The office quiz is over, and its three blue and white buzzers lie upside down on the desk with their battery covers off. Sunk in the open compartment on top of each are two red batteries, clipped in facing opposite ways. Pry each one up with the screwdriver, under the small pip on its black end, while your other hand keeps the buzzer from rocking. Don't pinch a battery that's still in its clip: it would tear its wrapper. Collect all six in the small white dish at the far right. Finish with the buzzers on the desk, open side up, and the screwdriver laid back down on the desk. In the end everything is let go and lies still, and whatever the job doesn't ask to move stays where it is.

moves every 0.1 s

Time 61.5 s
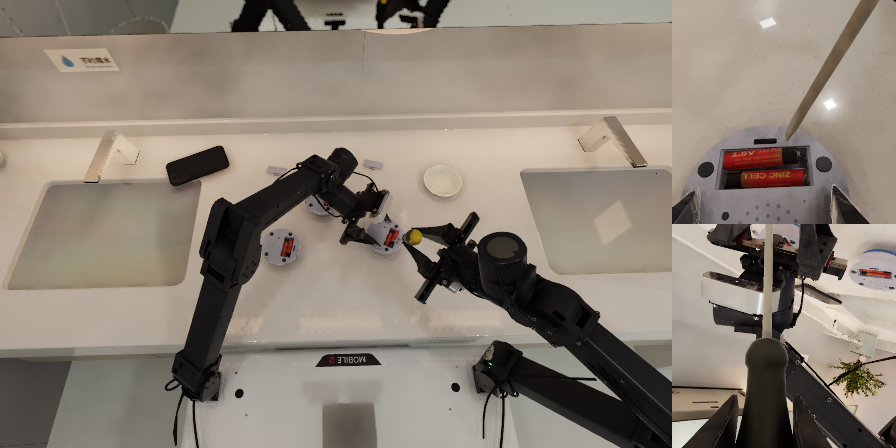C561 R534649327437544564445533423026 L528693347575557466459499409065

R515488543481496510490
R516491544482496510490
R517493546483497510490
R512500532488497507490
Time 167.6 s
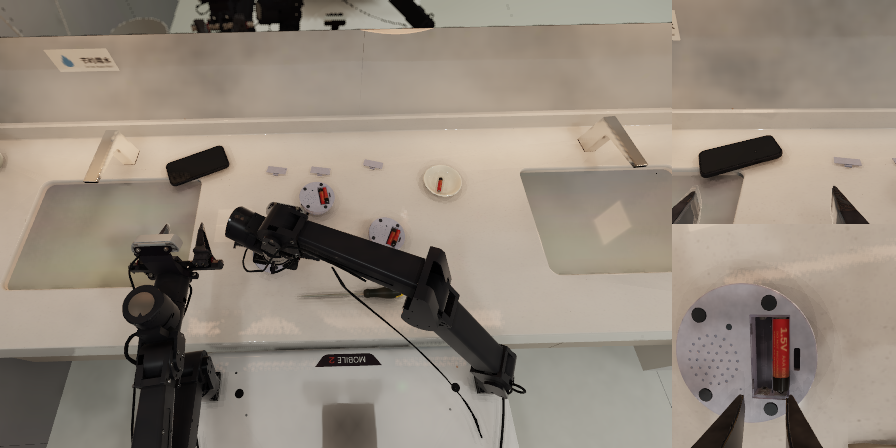C561 R466688332486595527598517491020 L426656335498502600600494502064

R502497502
hold
hold
hold
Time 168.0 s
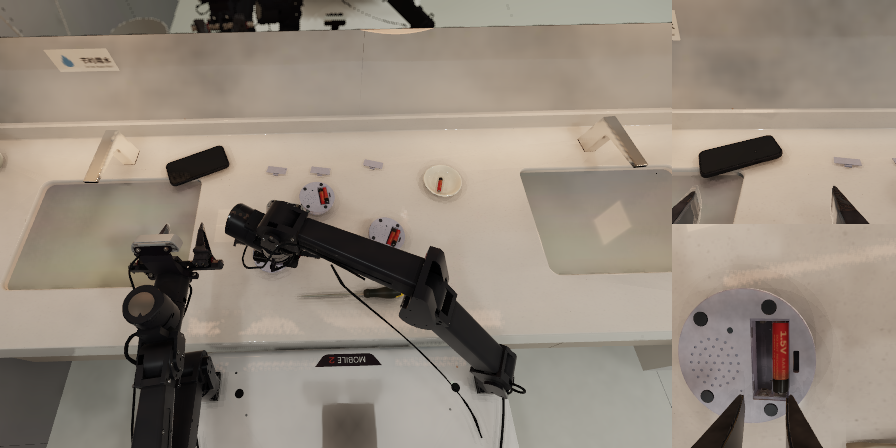C561 R467687333487596526598516491020 L426656335498502600600494502064

hold
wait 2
R507500511502498500500
R515499523503497499500
R525495540505495500500
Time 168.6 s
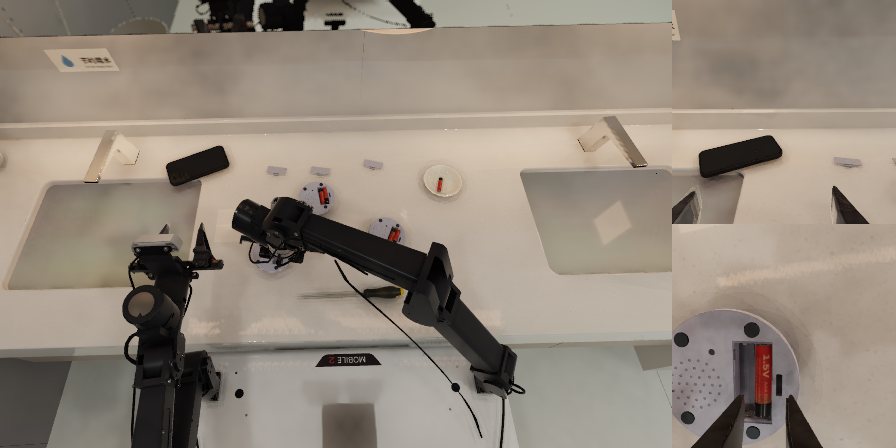C561 R471689338488596527599514494020 L426656335498502600600494502064

R531491551507493500500
R533490554508491500500
R533492554508490500500
R531496551507491500500
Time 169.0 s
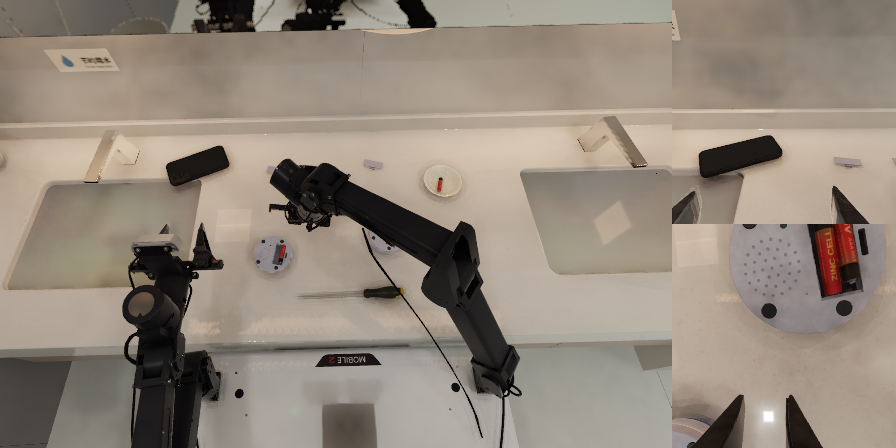C561 R484688359486594533599513503020 L426656335498502600600494502064

R531499552506492500500
R523502539504494500500
R515504527502496501500
R503504511501497501500
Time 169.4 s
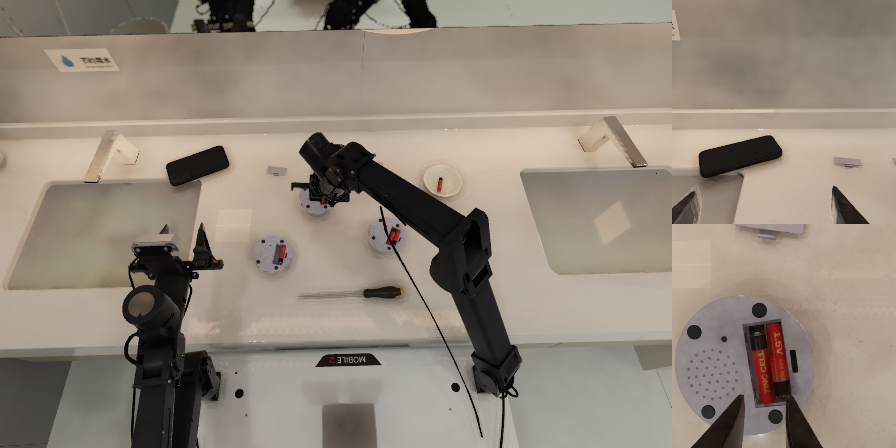C561 R492689373484592535599513509020 L426656335498502600600494502064

R499502504
R497500501
R497500500
R497500500
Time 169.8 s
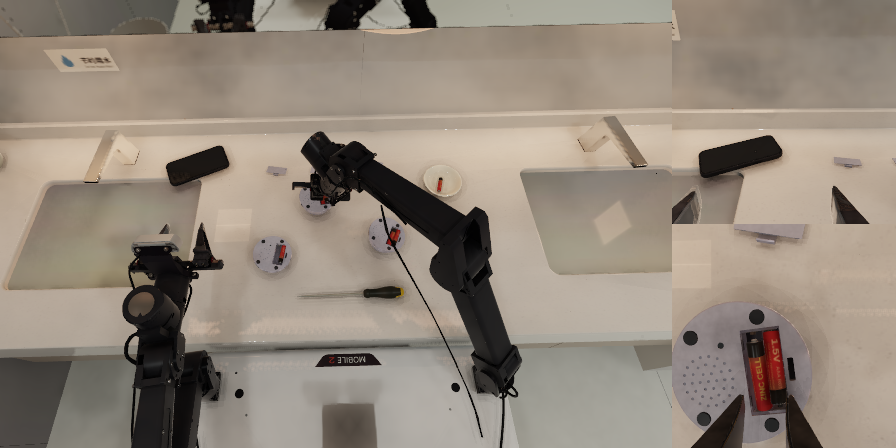C561 R492689374484592535599513510020 L426656335498502600600494502064

R497499500
hold
hold
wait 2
R498502507500497500500
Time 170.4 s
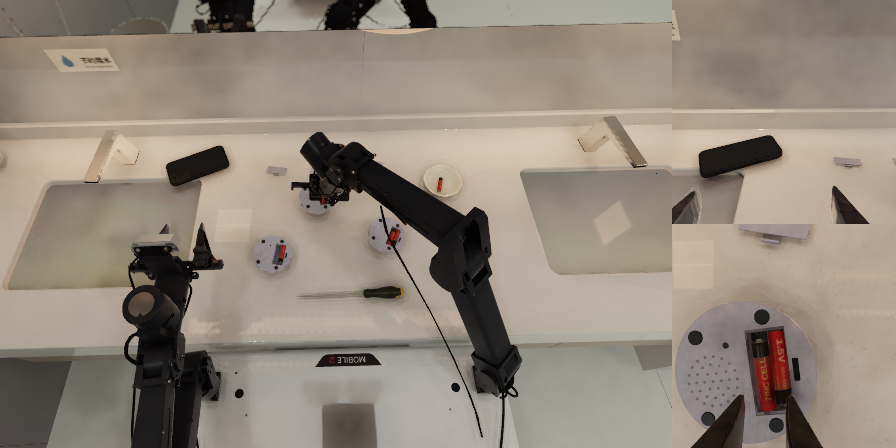C561 R491689374483592536598514511020 L426656335498502600600494502064

R495505513500493500500
R495507515500491500500
R497508515499490499500
R498507510500493499500
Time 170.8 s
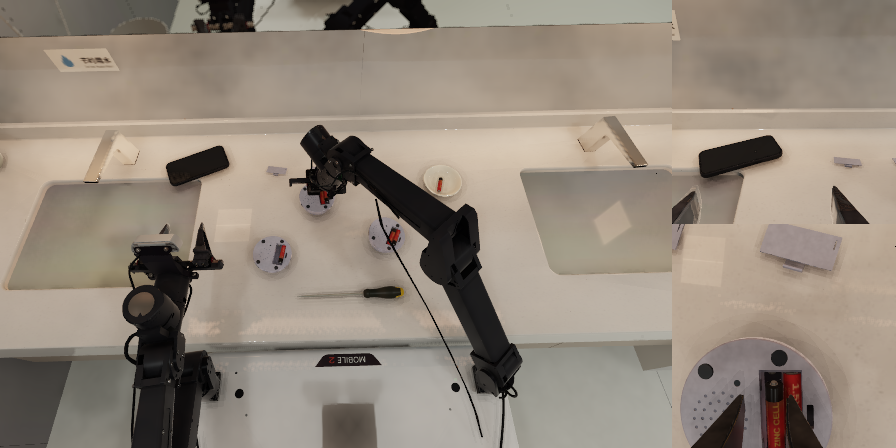C561 R489691379479592534597515521020 L426656335498502600600494502064

R499509503499496499500
R499506500
R500505500
R501503501
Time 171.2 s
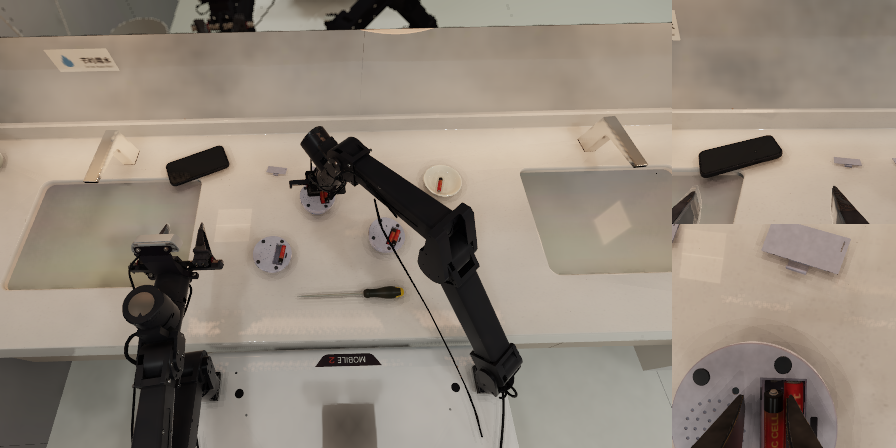C561 R488694380478592533596514523020 L426656335498502600600494502064

R501502500
R501500500500500500487
R501500500500501500487
R501500500500501500494
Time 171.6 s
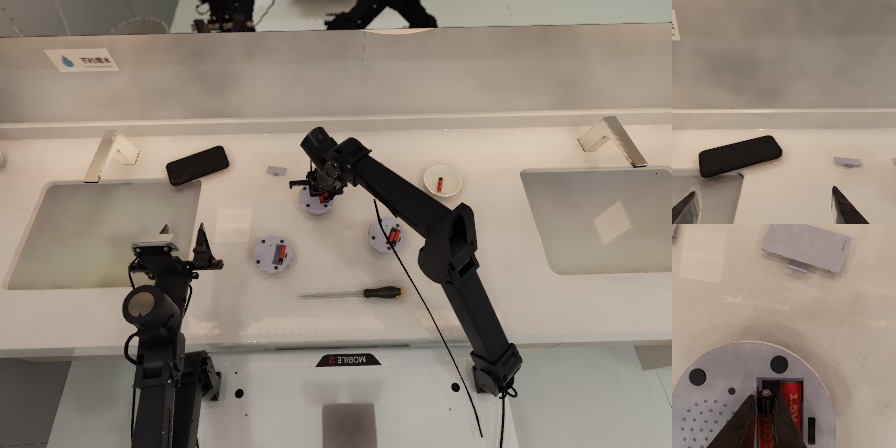C561 R488694380478592533596515523009 L426656335498502600600494502064

hold
hold
hold
hold
hold
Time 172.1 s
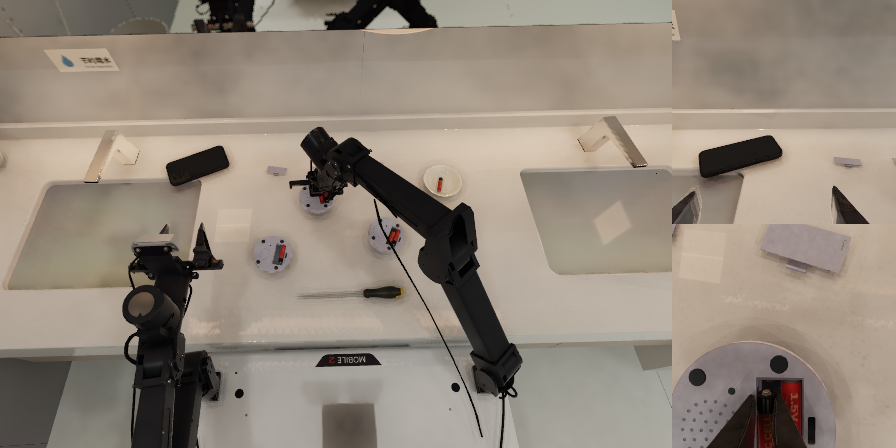C561 R488694380478592533596515523009 L426656335498502600600494502064

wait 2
R501498500
R501495500
R501490500
R500486501
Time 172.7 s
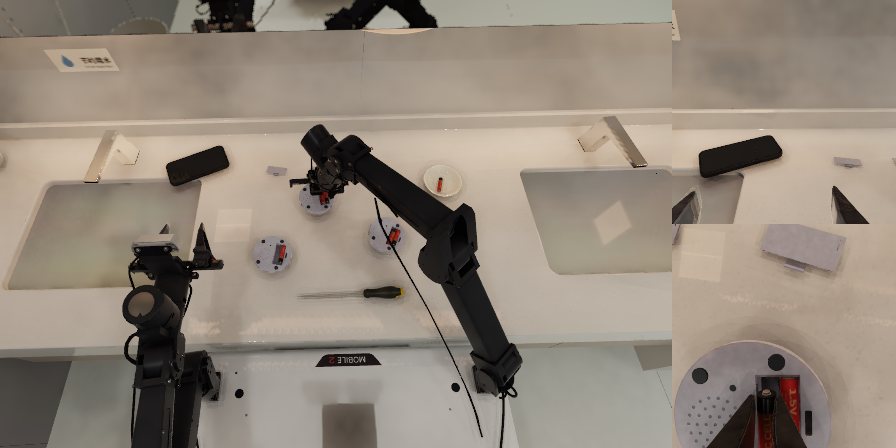C561 R489691379479592532596514523009 L426656335498502600600494502064

R512485503499503498500
R525487505497507496500
R548494508496509495500
R564500512496509495500
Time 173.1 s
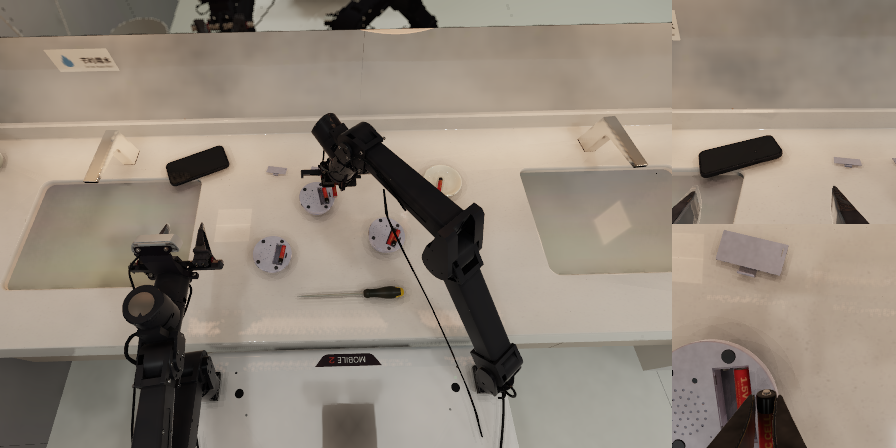C561 R501688381486594530598510514009 L426656335498502600600494502064

R571500514497508496500
R569496515499506497500
R565497513499505498500
R563498513499505498500
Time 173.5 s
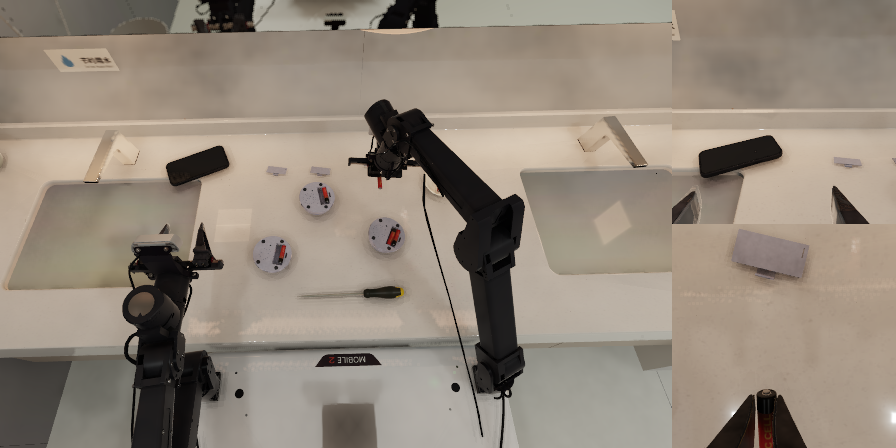C561 R529688388495596527600505502009 L426656335498502600600494502064

R564499513499505498500
R565499513498505497500
R562502512498504497500
R559507511498504497500
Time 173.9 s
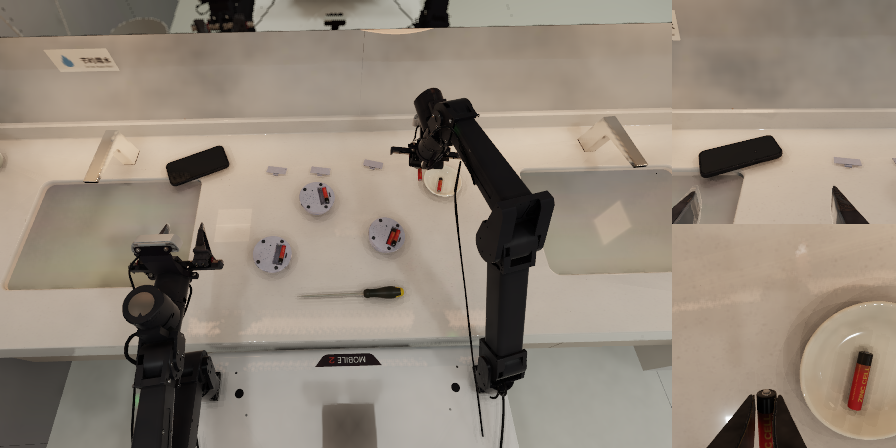C561 R555688393501597525600501493009 L426656335498502600600494502064

R545520509498503498500
R533532507498503498500
R517529506
R510520506500500500500
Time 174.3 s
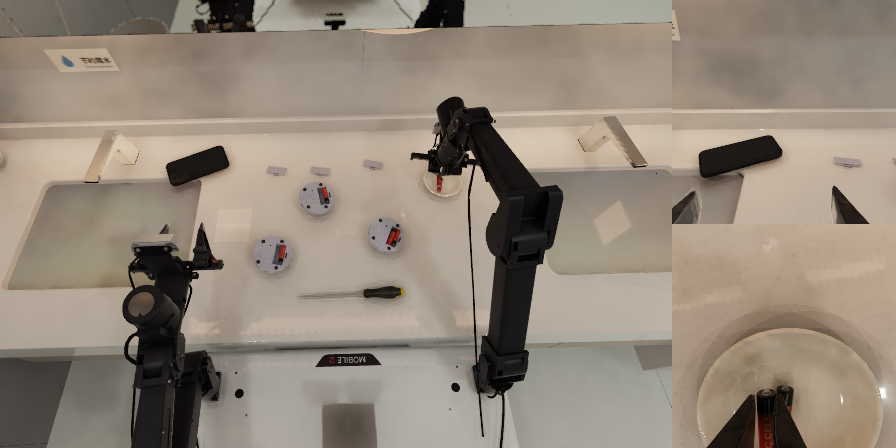C561 R567698395505597522599498489009 L426656335498502600600494502064

R504508506
R501504504
R499502502
R499502503
R498502502
R498502502
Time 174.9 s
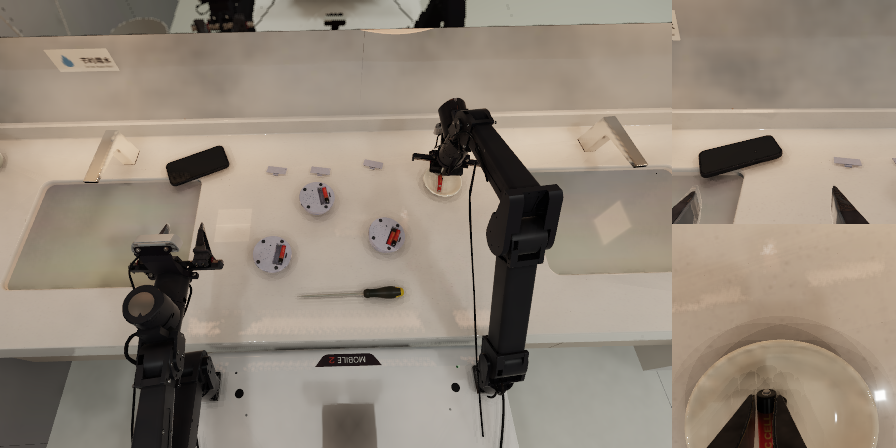C561 R568699395505597522599498489009 L426656335498502600600494502064

R499502502
R499501502
hold
hold
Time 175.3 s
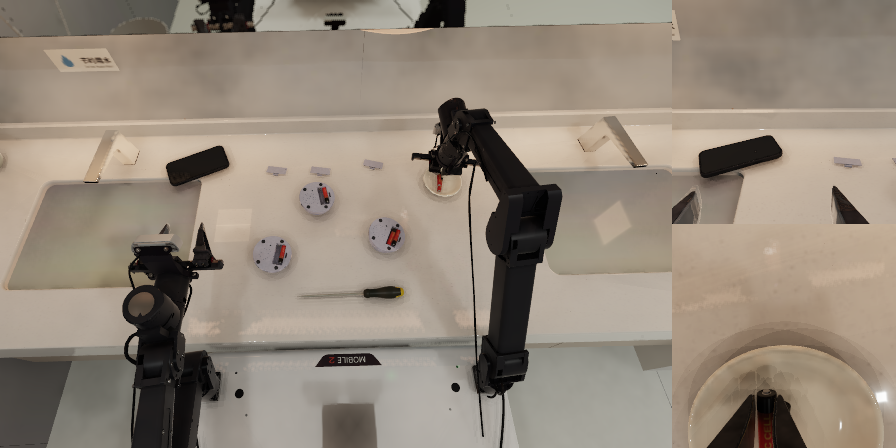C561 R567699396504597523599499489009 L426656335498502600600494502064

hold
hold
R500500499500501499507
R500500500500501499507
R501500500500500499505
